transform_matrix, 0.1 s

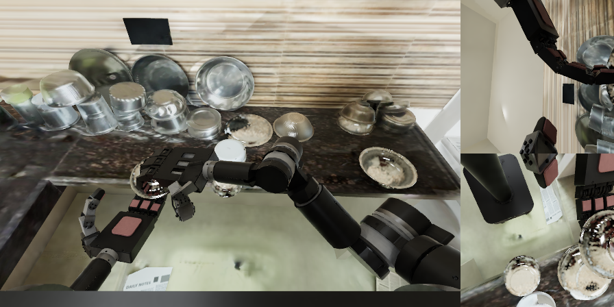R 416 144 126, -52 64 -56, 83 24 -50, 116, tips -34 85 168, 65 207 224, 71 230 195, 66 251 164. L 441 317 174, 73 67 16, -68 73 3, 117, tips -33 -91 164, 62 -217 210, 54 -242 184, 58 -260 151. Base. Camera 110 1 685, 66 1 -75, 0 -100 -1
right matrix: 0.188 0.830 -0.525 0.416 0.725 0.243 0.644 0.144 0.662 -0.501 -0.556 0.126; gripper: 0.116; thumb: -0.034 0.085 0.168; index: 0.065 0.207 0.224; middle: 0.071 0.230 0.195; ring: 0.066 0.251 0.164
left matrix: 0.095 -0.681 0.727 0.441 0.127 0.732 0.669 0.317 -0.987 0.029 0.156 0.174; gripper: 0.117; thumb: -0.033 -0.091 0.164; index: 0.062 -0.217 0.210; middle: 0.054 -0.242 0.184; ring: 0.058 -0.260 0.151
base: 0.000 0.000 0.000

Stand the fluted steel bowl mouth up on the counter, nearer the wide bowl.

right matrix: 0.232 0.834 -0.501 0.414 0.704 0.211 0.678 0.143 0.671 -0.510 -0.538 0.129; ring: 0.066 0.251 0.165
left matrix: 0.122 -0.648 0.752 0.445 0.198 0.758 0.622 0.310 -0.973 0.073 0.221 0.180; ring: 0.057 -0.260 0.151
